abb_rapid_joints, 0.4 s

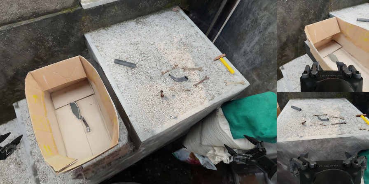R joints -142 47 112 120 54 -31 -48, 304 -476 362, 77 28 -57, 36 -93 2, 102. L joints 150 -46 -115 -131 -76 41 18, 349 431 355, 77 -18 -62, -20 -98 4, 51. Camera 145 -2 1103, 47 -9 -88, -5 -100 7
T_ROB_R: MoveAbsJ [-142.4,47.4,111.6,120.4,54.4,-31.3,-48.2], vmax, fine, tool0;
T_ROB_R: g_MoveTo 101.8;
T_ROB_L: MoveAbsJ [150.5,-45.6,-114.6,-130.9,-76.2,41.4,18.0], vmax, fine, tool0;
T_ROB_L: g_MoveTo 51.0;

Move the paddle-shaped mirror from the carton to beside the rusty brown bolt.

T_ROB_L: MoveAbsJ [157.4,-12.0,-114.4,-137.8,-125.5,28.3,-50.7], vmax, fine, tool0;
T_ROB_L: g_MoveTo 40.4;
